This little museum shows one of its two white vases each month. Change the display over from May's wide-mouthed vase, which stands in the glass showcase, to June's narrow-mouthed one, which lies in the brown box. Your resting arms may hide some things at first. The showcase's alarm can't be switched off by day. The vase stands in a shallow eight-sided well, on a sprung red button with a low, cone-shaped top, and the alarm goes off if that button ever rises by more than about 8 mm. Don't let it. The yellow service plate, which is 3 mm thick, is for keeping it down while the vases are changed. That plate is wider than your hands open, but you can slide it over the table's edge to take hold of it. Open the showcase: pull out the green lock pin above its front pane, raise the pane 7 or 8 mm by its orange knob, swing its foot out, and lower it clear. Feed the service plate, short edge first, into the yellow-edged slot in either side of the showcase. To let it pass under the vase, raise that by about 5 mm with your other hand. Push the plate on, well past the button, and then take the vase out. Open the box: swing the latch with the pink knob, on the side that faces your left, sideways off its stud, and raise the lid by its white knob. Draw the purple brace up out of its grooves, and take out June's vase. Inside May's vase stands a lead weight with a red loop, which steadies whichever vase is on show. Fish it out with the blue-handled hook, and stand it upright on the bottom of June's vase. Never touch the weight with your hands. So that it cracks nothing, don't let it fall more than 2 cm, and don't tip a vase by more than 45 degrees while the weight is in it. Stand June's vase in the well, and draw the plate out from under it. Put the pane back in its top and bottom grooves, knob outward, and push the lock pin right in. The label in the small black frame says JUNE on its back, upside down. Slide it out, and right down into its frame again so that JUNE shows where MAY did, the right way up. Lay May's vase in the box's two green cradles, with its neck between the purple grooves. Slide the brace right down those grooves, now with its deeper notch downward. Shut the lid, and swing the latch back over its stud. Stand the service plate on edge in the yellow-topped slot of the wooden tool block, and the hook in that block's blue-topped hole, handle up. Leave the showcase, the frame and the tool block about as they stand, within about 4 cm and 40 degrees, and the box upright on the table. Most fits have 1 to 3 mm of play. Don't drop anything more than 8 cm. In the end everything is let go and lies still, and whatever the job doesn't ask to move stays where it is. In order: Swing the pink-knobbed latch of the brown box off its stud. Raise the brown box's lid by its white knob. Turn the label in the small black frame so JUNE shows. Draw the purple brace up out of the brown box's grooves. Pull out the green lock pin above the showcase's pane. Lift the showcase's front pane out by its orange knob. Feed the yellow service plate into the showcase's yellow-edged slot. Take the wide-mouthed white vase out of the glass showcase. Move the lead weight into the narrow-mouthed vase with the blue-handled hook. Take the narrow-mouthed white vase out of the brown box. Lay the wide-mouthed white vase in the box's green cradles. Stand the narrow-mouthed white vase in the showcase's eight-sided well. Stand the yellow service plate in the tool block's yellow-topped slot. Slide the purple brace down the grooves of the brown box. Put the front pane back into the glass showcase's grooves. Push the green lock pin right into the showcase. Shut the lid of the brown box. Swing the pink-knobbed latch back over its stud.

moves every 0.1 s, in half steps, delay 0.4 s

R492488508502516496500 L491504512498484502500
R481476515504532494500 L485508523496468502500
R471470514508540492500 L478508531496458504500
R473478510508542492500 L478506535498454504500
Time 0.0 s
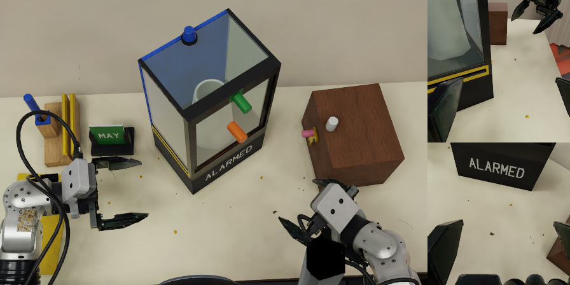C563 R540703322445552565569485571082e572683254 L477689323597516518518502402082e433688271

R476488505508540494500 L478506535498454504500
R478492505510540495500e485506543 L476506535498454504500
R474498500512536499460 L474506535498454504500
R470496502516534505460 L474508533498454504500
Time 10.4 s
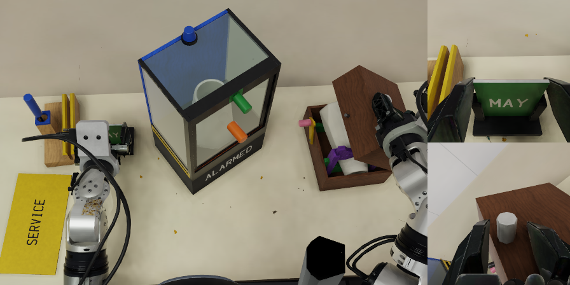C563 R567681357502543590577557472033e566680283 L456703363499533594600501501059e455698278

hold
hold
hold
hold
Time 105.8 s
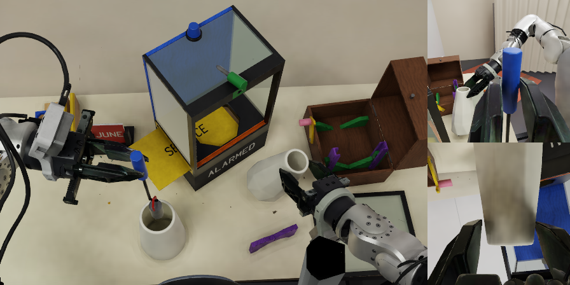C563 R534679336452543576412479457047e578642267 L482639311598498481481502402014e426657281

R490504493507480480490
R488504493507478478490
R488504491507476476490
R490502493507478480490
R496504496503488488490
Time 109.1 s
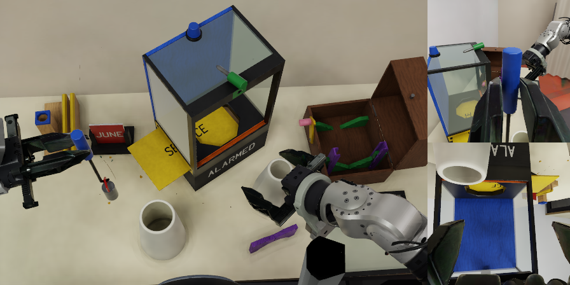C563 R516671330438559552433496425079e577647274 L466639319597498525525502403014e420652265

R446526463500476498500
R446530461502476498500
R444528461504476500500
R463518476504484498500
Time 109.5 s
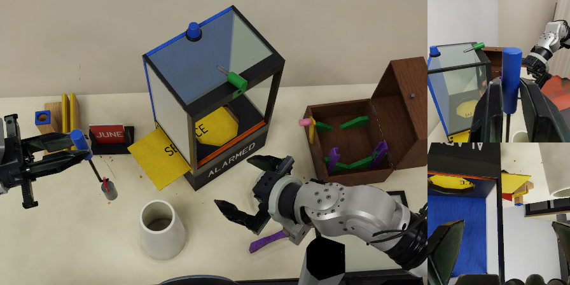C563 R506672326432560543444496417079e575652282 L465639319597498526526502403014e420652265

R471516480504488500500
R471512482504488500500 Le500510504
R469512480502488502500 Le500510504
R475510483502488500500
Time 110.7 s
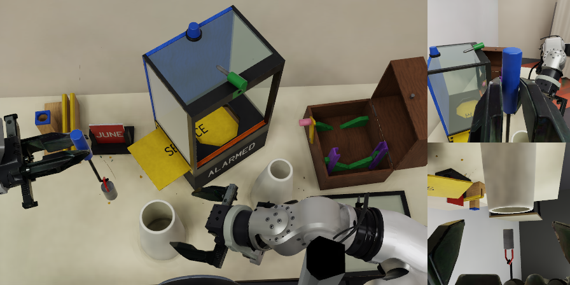C563 R487680313422557524468497405079e566663293 L465639319597498525526502403014e420653265

R496502494
R496502494
R498502496
R498502496
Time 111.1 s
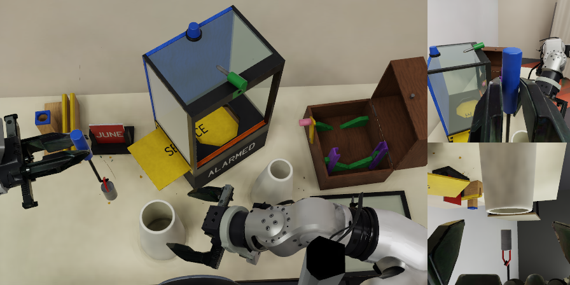C563 R486680312421557524469498405079e565664294 L465639319597498525525502403014e420653265

hold
hold
hold
hold
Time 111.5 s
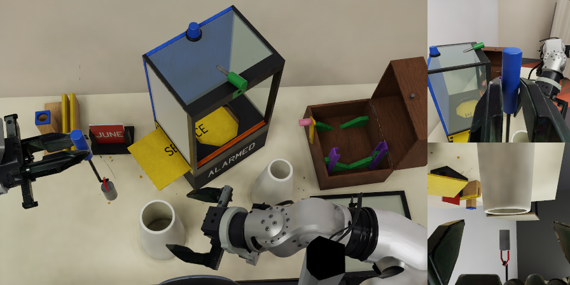C563 R485680312421557524470498405079e565664294 L465639319597498525525502403014e420653265

hold
R482514507
R461528514
R449538523
R454540531
R471526522
R491512518
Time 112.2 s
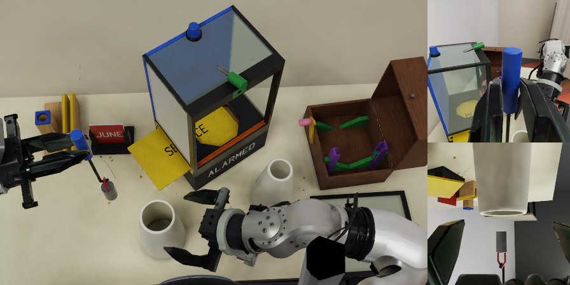C563 R484681311421557522472498404079e564664295 L465639319597498525525502403014e420653265

R499502510
R498498506500502500460
R498496504500502500460
R498496502500500502460
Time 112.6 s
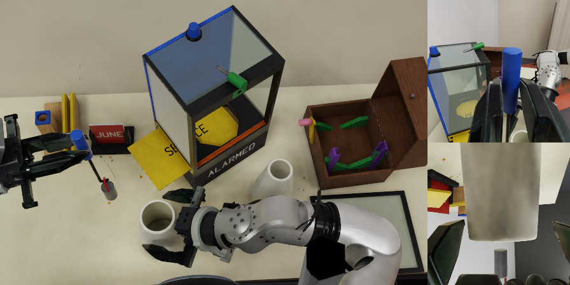C563 R476688314421557522472497404079e556670299 L465639319597498525525502403014e420653265

R498496498500500502460
R500496500500500502460
R500498500500500502460
R504462500496502508490
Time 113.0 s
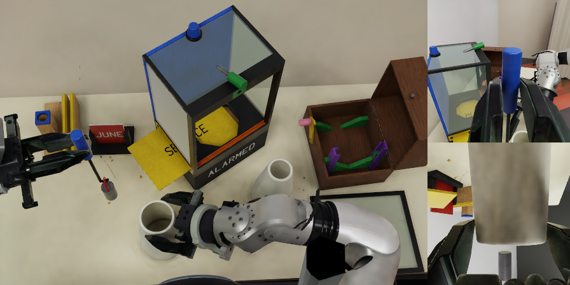C563 R475688315422558523470498404060e555670299 L465639319597498525525502403014e420653265

R510428501489504511490
R518428497481508523490
R522450497474510531490
R514476499481508523490
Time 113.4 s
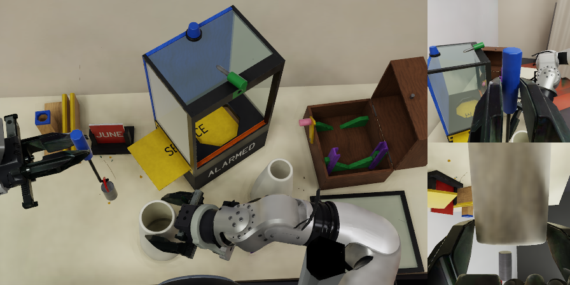C563 R476688315422558523470498405060e556670299 L465639319597498525525502403014e420653265

R500478498493502514490
R494484498500500506490
R496490498
R496492502
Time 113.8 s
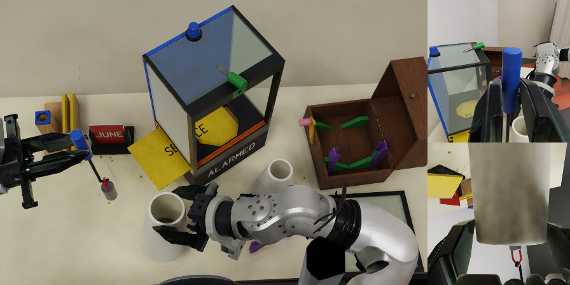C563 R481680317417552522465484408060e560667297 L465639319597498525525502403014e420653265

R496492500
R498494500
R498496500
R500498500
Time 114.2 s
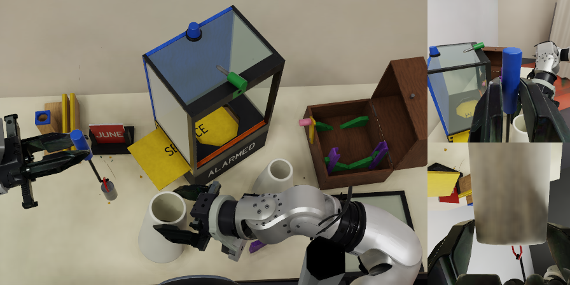C563 R481678316416550521465481408060e561668296 L465639319597498525525502403014e420653265

hold
hold
R510492501489504511490
R522484503479508523490
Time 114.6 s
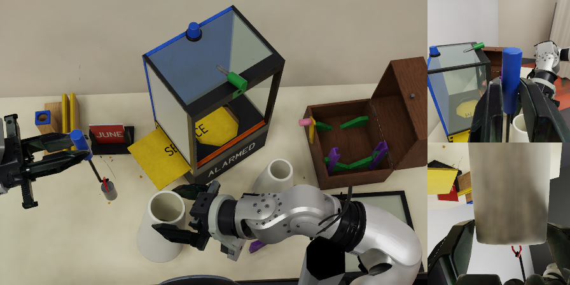C563 R480677317415549522465481408060e562668296 L465639319597498525525502403014e420653265

R530480504472512530490
R528474502472512532490
R528472502472512534490
R528474500472512534490
R528474502472512534490
R528474502472512534490
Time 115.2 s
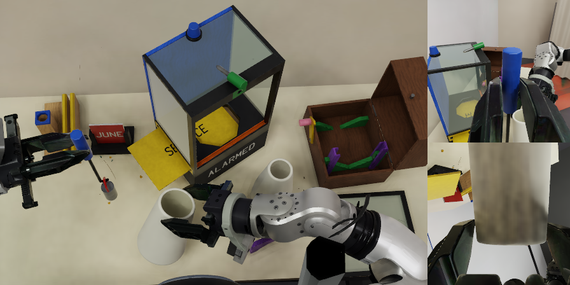C563 R485676318411541521463465414060e566669291 L465639319597498525525502403014e420653265

R530474502472512534490
R532476504472514534490
R534476504472514534490
R534476504470512534490
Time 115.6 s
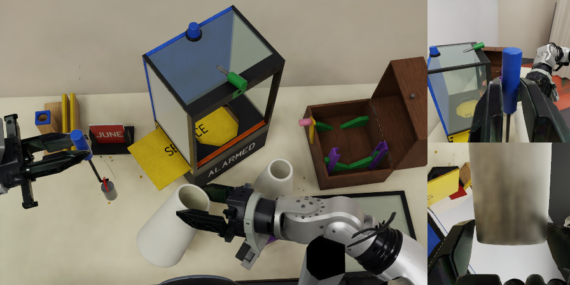C563 R492673320407527524464444425060e571671283 L465639319597498525525502403014e420653265

R534478506470512534490
R534480506470512534490
R534482504470514536490
R536482504470514534490
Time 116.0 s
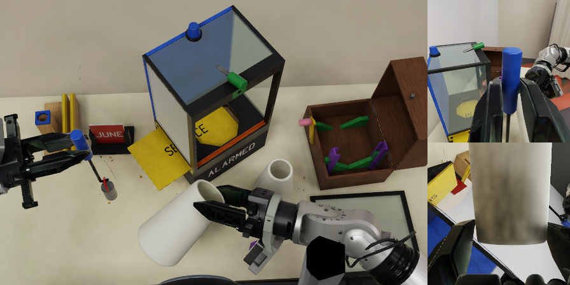C563 R499671321405514529470426439060e575672276 L465639319597498525525502403014e420653265

R536482506470512534490
R536482506470512534490
R536486506470512536490
R536488504470514536490
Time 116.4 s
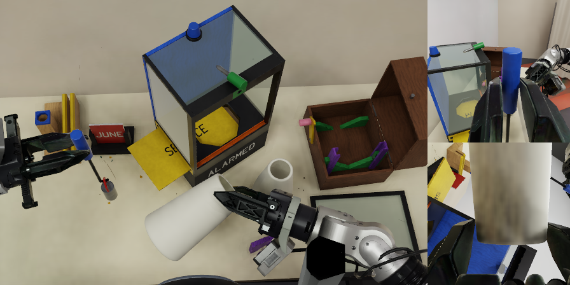C563 R507670323407502537481412456060e577672269 L465639319597498525525502403014e420653265

R538486506470512536490
R538488506470512536490
R538488504470512536490
R536492504470512536490
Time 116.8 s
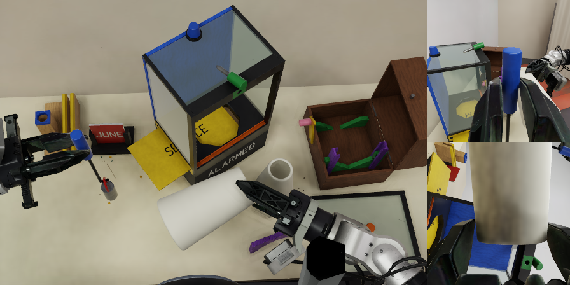C563 R513669325411493545493405471060e578672264 L465639319597498525525502403014e420653265

R538490506470512536490
R538490506472512538490
R540494508470514536490
R538496508470514536490
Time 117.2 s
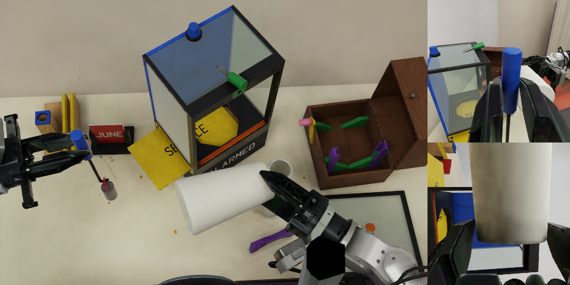C563 R522670327419485557511401490060e578672259 L465639319597498525525502403014e420653265

R540498508470514536490
R538498508472512536490
R538500508472512536490
R539502510472514536490
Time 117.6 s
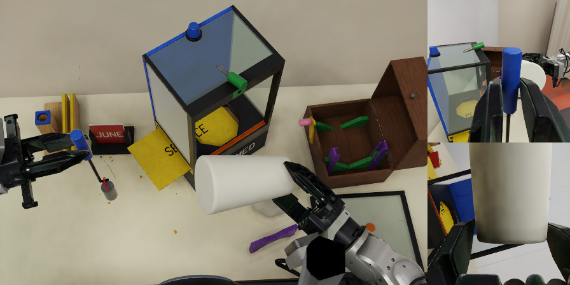C563 R529671329430481568530405505060e578671255 L465639319597498525525502403014e420653265

R539506510470514536490
R539506512472514536490
R539506512472514536490
R539508514472514536490
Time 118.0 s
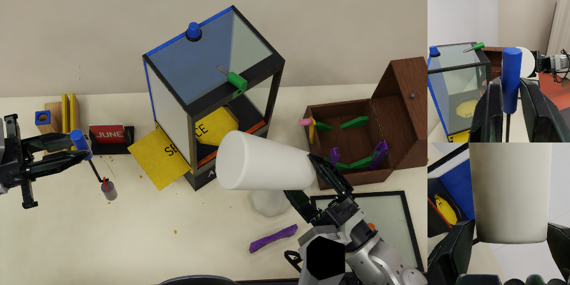C563 R535672330439481577546413515060e578671252 L465639319597498525525502403014e420653265

R541512514472516536490
R541514516474514535490
R541518516474514535490
R543518519474516535490
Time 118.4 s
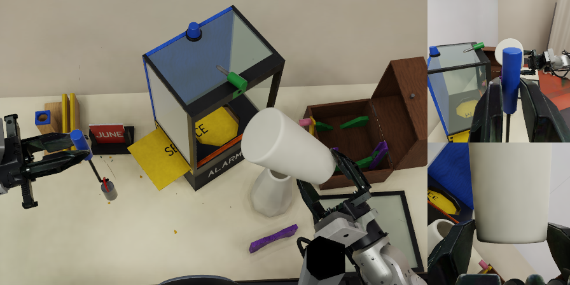C563 R544676332453485587566429524060e578670250 L465639319597498525525502403014e420653265

R543518521476516533490
R543520523476516533490
R543524525476516533490
R545528525476518533490
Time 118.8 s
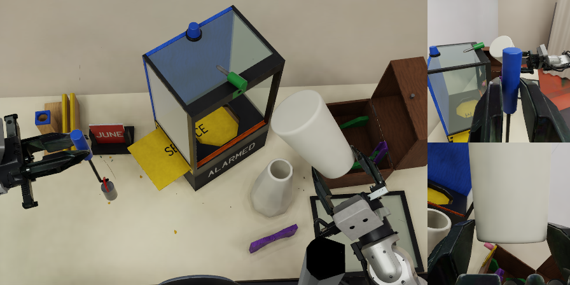C563 R550680335464492593580446526060e578670250 L465639319597498525525502403014e420653265

R543532527478518531490
R539530524480516527490
R531524518485512523490
R523522513489510517490
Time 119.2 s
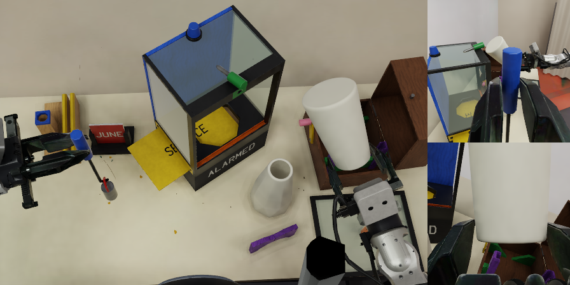C563 R558685338477503597592469523060e578670251 L465639319597498525525502403014e420653265

R519514511493508514490
R515510511495506510490
R514506507498504508490
R510504507500504508490
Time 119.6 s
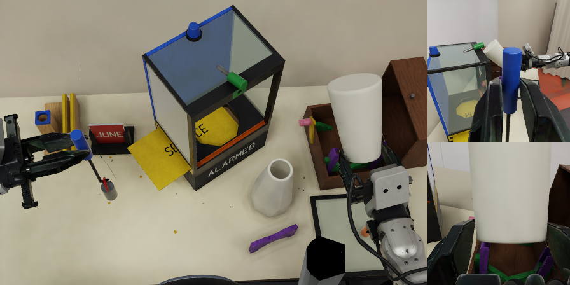C563 R563691341485512598597485516060e578671254 L465639319597498525525502403014e420653265

R510502507500504508490
R510502509500504506490
R510500507500502506490
R506496504
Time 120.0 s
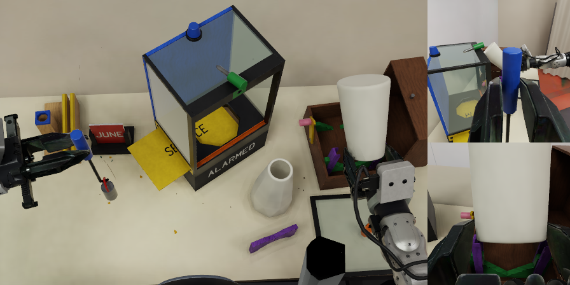C563 R565695343489517598599493512060e578673256 L465639319597498525525502403014e420653265

R504492500
R500490500506500500490
R500488500506500498490
R500488500506500498490
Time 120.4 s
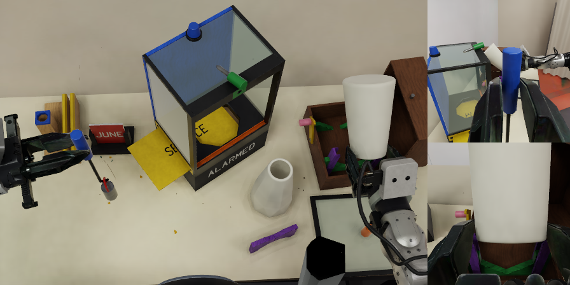C563 R567696344491520598600498509060e578674257 L465639319597498525525502403014e420653265

R498486500506498498490
R498488500506498498490
R498492500
R500494500
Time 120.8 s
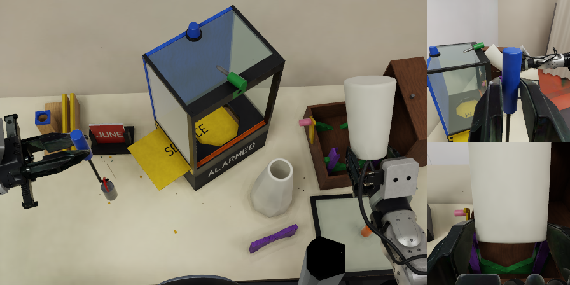C563 R567697344491521597600499509060e578674257 L465639319597498525525502403014e420653265

hold
hold
hold
hold
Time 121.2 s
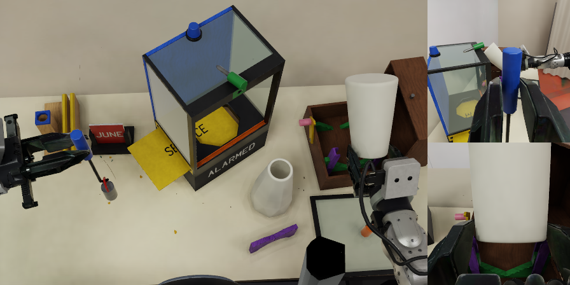C563 R567696344491518598600499509060e578674257 L465639319597498525525502403014e420653265

R500530502490500497490 L524498503500498500490
R500562504478500497490 L548498509500496500490
R502570504474500496490 L554498505
R502574498466502496490 L562500508498498500490
R502568496462500494490 L569502512498496500490
R502554496456500493490 L579502513
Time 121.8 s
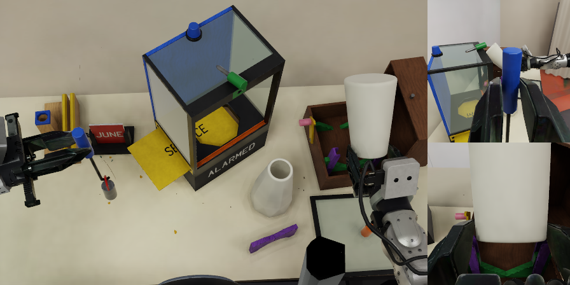C563 R567697345491520598599498510060e578673258 L467639320596498527527502404013e420653266

R504544492454502495490 L581506515498496502490
R504532492454504495490 L581506515498494502490
R502524492454504497490 L581506515496494504490
R502524492452504497490 L579506515496494502490
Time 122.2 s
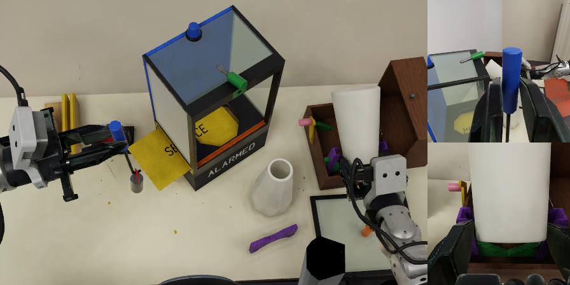C563 R566707344490537592599496512060e578673261 L478637322596497529529503404014e421655271

R505528488452504497490 L579506515498494502490e538514562
R507532488452504495490 L579508517498494502490e545514561
R509538486450504495490 L579504517500494504490
R509532486464504496490 L577502518502492504490
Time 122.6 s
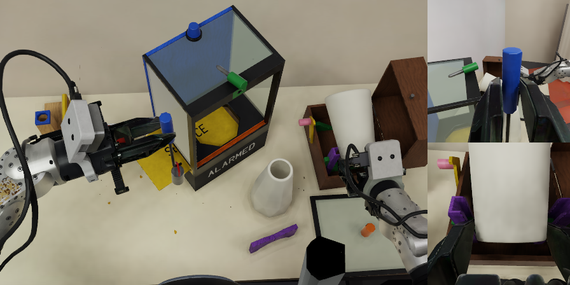C563 R567709343492556582599495513060e579668266 L491637324595497531531503405013e424657278

R509526486480504499490 L579504519502492504490
R507516486490502499514 L577502520500492504490
R504506496496502500506 L577502522500492502490
R504506496 L577502522502490502490
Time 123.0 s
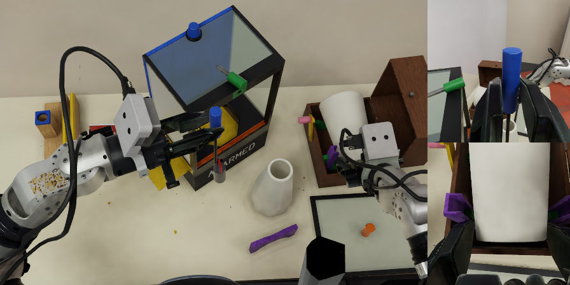C563 R567710342495575566599495514060e577665275 L506637326594497533533502406014e431659289

R504508494 L579500521502492502490
R505490478 L555506517504492500490
R504474468 L529514514504494500490
R500464466 L514516507504496500490
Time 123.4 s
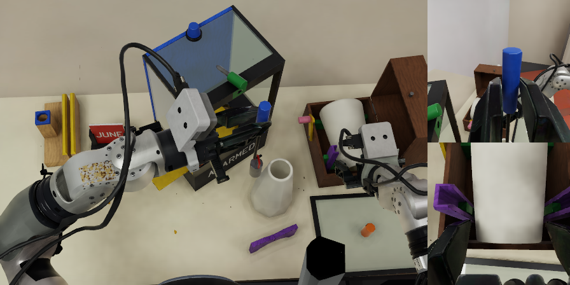C563 R567712341496579561599495513067e577664277 L522638328594498535535501406014e443658298

R495472482 L510508501
R495478486 L508500498
R499480484 L506496498
R501480482 L504496498
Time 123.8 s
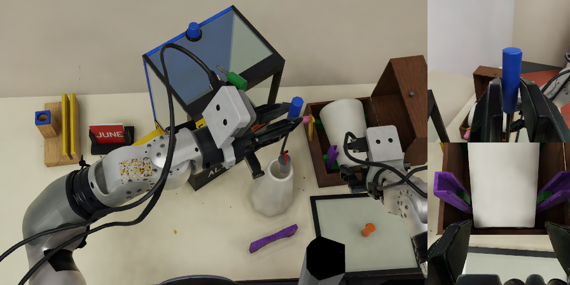C563 R569709337497581559599495512066e578662275 L531640331592499538538501408014e450659302

R497482486 L504494498
R499484488 L504494498
R499486488 L504496498
R501488490e502500492 L502496496
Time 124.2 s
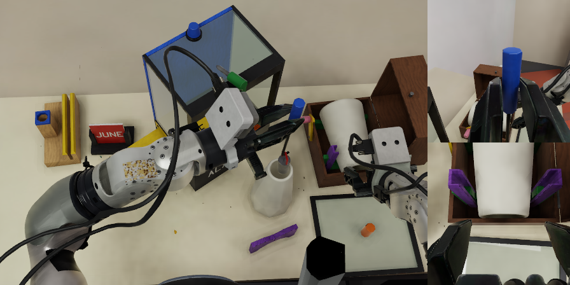C563 R569705334497581559599495512066e579658272 L531641331592499539539501408014e451660302

R499486490e502502492 L502496498
R500492492
R502496494
hold
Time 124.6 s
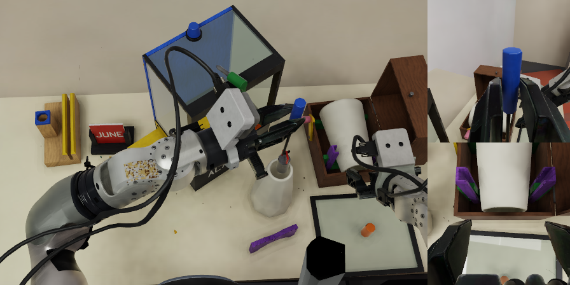C563 R569702332497581559599495512066e580656270 L532641332592499539539502408014e451660302

hold
R502502496
R502502496
hold
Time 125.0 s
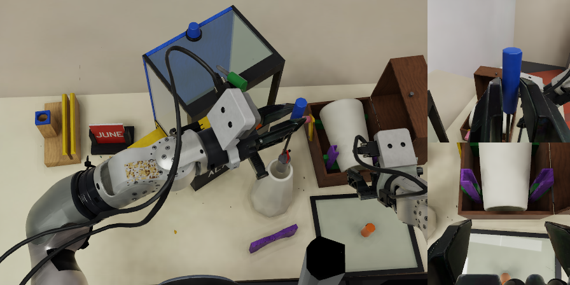C563 R569700331496580560599496512066e580656269 L532641331592498539539502408014e451659302

hold
hold
R481500487508488506500 L498504500
R461500474517478513500 L498508500
R449492475529472516500 L498506500
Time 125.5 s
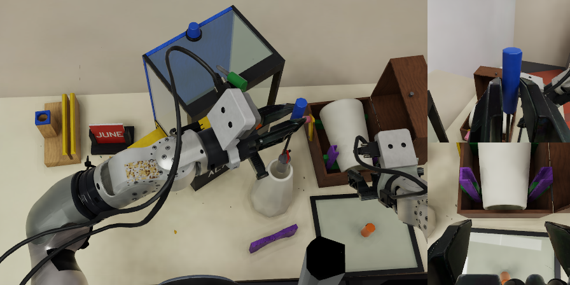C563 R569700331496581559599495512066e580656268 L532641331592498539539502408014e451659302

R446470493541470516500 L500506500
R454470497543472515500 L500516500
R460478492539472514500 L498528500
R462484492537474512514 L500554498
R465490490535474512514 L500570498
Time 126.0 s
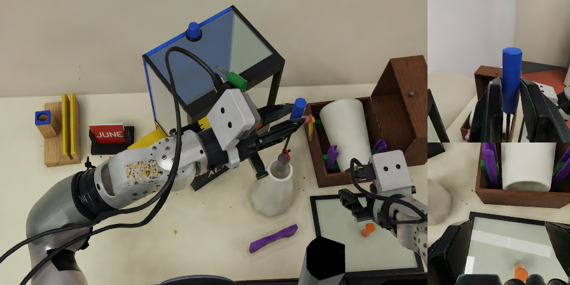C563 R564704325484576562598503522066e581658261 L532641332592498539539502408014e451660302

R476492495526482507508 L500550498
R477500491522484507500 L502550494
R475502489522482509500 L504562494
R477504489520484509500 L504564496
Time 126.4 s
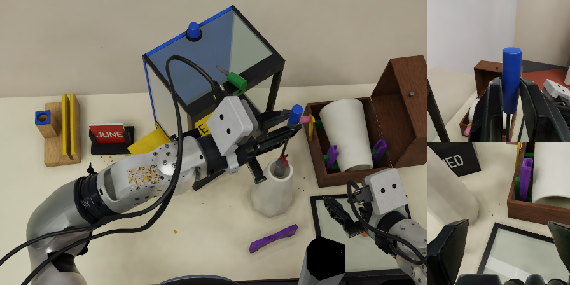C563 R557702324466559574593506537075e580666252 L532648332592499540540501408014e450664301

R477506491522484509500 L504560494
R475508491521482511500 L504566496
R477508491520484509500 L502562498
R475508491522480509500 L502554496
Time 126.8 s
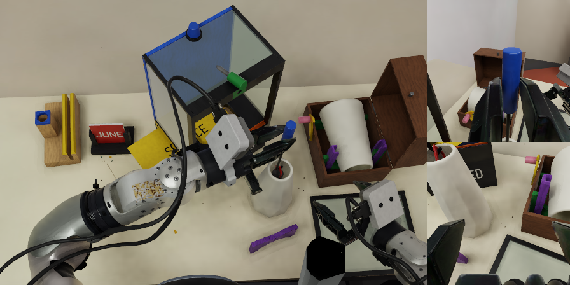C563 R553702324456545578588506547079e578671248 L532659332592499540540501408014e449671299

R469510490525478513500 L502550496
R464510492529476516500 L502550496
R461512490529474516500 L502544496
R456514491527474518500 L502524494
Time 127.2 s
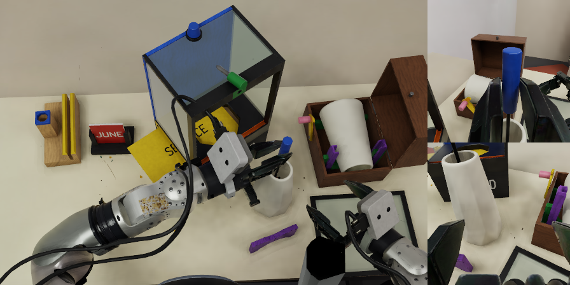C563 R549702324446531578583504556079e575676246 L532670332592499540540502408014e449678296

R454516493525474519500 L502516494
R466514494515482511500 L500510494493502514490
R480512491506490504500 L500512494487502525490
R486510491 L501510490487502523490
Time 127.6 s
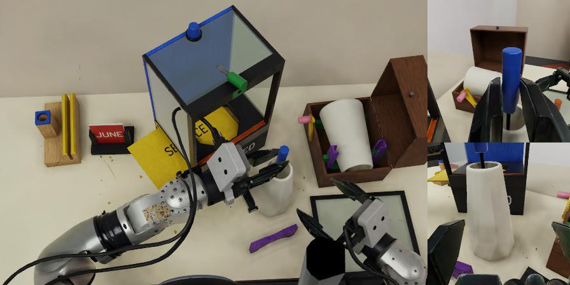C563 R544703325434511574575501566079e571684248 L532677333592498540540503408014e449681294

R488506493 L503508488491502510490
R488506493 L500476492
R488504493 L502442494
R490502495 L500422492503502490490
